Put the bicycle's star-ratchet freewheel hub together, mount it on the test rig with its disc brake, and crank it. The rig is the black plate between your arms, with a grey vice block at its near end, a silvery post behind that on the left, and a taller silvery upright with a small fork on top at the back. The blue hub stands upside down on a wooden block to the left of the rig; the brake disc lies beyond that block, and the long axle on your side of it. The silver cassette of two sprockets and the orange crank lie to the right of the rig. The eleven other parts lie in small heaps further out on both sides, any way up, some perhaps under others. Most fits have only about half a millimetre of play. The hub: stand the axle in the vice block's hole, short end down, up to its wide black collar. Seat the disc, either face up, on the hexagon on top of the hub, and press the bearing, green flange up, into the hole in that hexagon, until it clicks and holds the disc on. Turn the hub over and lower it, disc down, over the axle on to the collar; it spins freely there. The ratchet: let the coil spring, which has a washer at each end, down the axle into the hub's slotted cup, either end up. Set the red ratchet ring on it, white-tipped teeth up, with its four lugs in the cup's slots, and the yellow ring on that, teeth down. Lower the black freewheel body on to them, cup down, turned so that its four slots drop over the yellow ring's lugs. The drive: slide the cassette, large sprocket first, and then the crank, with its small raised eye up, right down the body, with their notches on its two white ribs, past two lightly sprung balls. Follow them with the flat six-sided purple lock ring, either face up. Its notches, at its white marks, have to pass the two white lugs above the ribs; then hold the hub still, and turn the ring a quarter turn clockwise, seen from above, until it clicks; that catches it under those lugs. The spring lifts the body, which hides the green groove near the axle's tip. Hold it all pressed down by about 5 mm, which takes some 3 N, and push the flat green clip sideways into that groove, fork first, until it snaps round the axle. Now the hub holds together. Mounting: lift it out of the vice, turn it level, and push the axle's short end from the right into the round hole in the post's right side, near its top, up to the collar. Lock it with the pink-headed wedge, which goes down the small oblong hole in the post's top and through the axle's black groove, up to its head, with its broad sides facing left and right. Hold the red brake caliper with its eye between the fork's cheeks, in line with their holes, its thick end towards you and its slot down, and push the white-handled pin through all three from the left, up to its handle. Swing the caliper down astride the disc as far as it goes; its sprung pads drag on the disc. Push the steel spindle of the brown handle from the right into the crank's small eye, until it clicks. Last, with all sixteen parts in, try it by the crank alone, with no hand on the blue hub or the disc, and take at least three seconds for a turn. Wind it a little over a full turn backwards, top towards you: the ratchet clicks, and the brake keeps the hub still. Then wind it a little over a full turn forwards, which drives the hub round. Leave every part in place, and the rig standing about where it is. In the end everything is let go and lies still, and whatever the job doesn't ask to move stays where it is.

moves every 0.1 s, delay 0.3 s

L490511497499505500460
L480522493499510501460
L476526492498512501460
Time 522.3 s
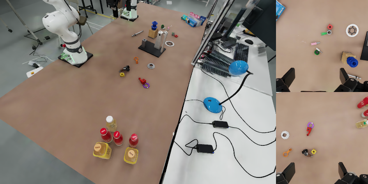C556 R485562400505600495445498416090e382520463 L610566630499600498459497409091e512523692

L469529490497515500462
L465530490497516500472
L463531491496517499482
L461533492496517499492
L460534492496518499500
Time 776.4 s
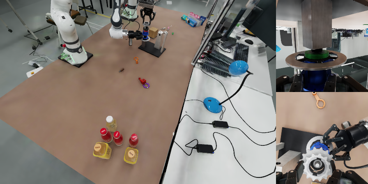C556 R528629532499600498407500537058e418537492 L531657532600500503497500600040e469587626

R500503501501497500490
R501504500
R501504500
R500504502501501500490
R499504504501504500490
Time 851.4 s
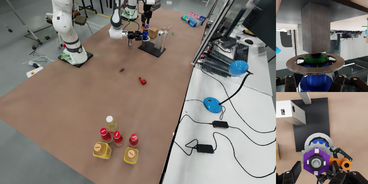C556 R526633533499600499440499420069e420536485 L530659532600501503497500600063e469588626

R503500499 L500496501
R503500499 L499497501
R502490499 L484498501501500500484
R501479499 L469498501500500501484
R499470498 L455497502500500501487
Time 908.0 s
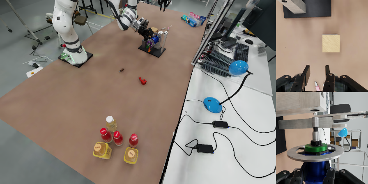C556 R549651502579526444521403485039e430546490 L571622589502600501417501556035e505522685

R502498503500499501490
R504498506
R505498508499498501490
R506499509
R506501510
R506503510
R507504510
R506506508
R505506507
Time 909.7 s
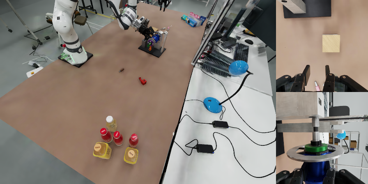C556 R551649504580525445521403487039e430546491 L571622589502600501417501556035e505522685

R503503508
R503503508
R503503509
R502504506
R501504503
R500504502
R499504499501500500490
R497504497
R497504496
R497504496
R497503496
R497502496
R497502496
R497502496
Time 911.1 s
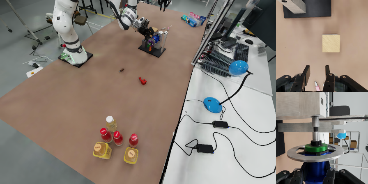C556 R551650504579525445522403487039e430547491 L571622589502600501417501556035e505522685

R497502496
R497502496
R497502496
R498501497
R498500498
R499499498
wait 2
R499498500
R499498501
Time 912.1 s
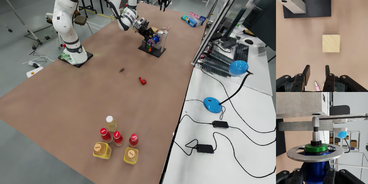C556 R550651503579525445521403486039e430547491 L571622589502600501417501556035e505522685

R499498501
R499498501
hold
hold
hold
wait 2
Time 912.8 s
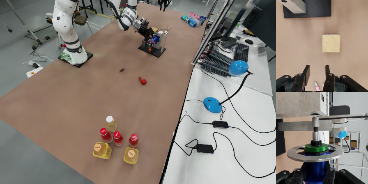C556 R550650503580525445521403486039e430546491 L571622589502600501417501556035e505522685

hold
R501500501
R501500503
R503500505
R504500507
R506500508
R508499509
R508499507
R508500506
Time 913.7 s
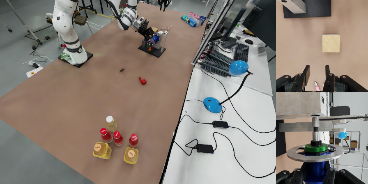C556 R550650504580526446521403486039e430546490 L571622589502600501417501556035e505522685

R508500505
R508500505
R508500506
R508500506
R508501506
R507501506
R507501506
R503501504
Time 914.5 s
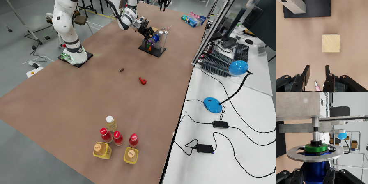C556 R550650505580526445521403486039e430546491 L571622589502600501417501556035e505522685

hold
R496500496
R495500494
R495500493
R495500493
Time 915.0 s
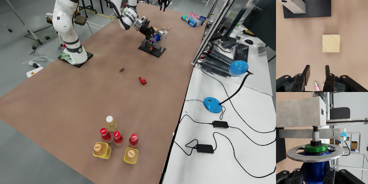C556 R553650508580526446521403486039e432548492 L571622589502600501417501556035e505522685

R495500494
R495500494
R496500495
R497499496
R497499497
R497499497
R498499498
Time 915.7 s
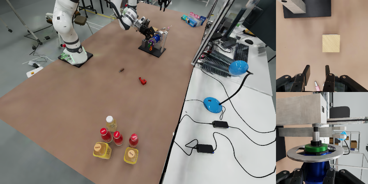C556 R552650507580525445521403486039e432548492 L571622589502600501417501556035e505522685

hold
hold
hold
hold
hold
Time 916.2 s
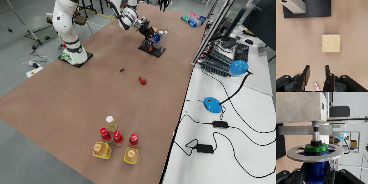C556 R552650506579525445521403487039e431548492 L571622589502600501417501556035e505522685

R502500504
R503500505
R504500507
R505500509
R506500511
R507500512
R508500513
R509501514
R511500516
R512500517
R513500517
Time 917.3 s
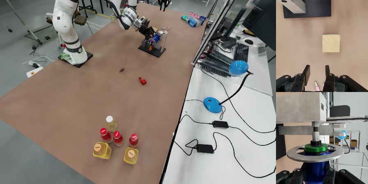C556 R551650506579526444521403486039e431548492 L571622589502600501417501556035e505522685

R514501517
R512500517
R510499518
R510500517
R511501516
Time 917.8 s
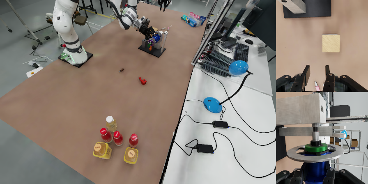C556 R552650507579526444521403485039e431548492 L571622589502600501417501556035e505522685

R512500516
R513498516
R513498517
R513498518
R514499519
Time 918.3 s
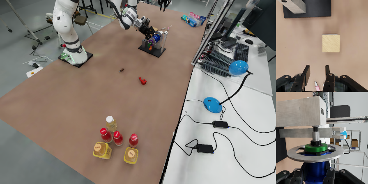C556 R552650508579526444521403485039e432549493 L571622589502600501417501556035e505522685

R514499520
R515499521
R515500522
R514500520
R512500518
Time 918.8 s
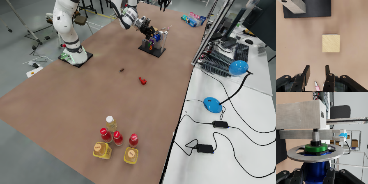C556 R553650509579526444521403485039e432550493 L571622589502600501417501556035e505522685

R511500515
R510499514
R510499514
R510499514
R509499514
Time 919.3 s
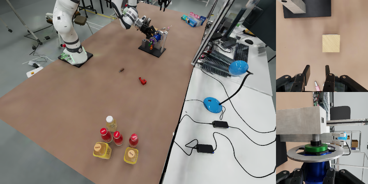C556 R554650511579526444521403485039e433551494 L571622589502600501417501556035e505522685

R509500514
R509500514
R509500514
R509500514
R509500514
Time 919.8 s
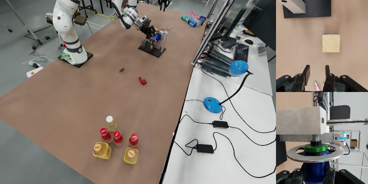C556 R554650511578526443521403486039e433551494 L571622589502600501417501556035e505522685

R509500514
R504500507
R499500501
R498500499
R498500499
R498500499
R499500500
hold
R501500501
hold
R501500502
R500500503
R499499503
R498499504
R499499505
R500499506
R501500506
R503500507
R504500509
R505500510
R506500512
R507500514
R508499516
R509499517
R509499517
R509499517
R509499517
R509499517
R508499517
R508499516
R507499515
